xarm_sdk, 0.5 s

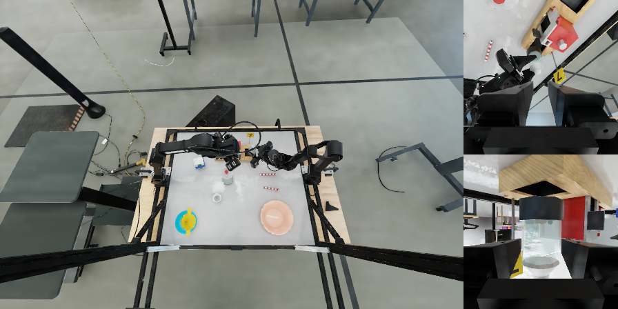R 168 -107 99, 64 71 -31, -75 67 -1, 48. L 68 26 281, 40 -36 -84, 83 53 16, 19. Camera -295 0 1026, 42 2 -91, 0 -100 -3
right.set_servo_cartesian([168.1, -106.9, 98.6, -177.3, 71.9, -129.1])
right.set_gripper_position(515)
left.set_servo_cartesian([67.6, 26.1, 280.8, 169.0, 30.7, 116.9])
left.set_gripper_position(198)

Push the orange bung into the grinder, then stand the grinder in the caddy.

right.set_servo_cartesian([174.4, -98.8, 95.2, -177.0, 72.0, -128.7])
right.set_gripper_position(67)
left.set_gripper_position(201)
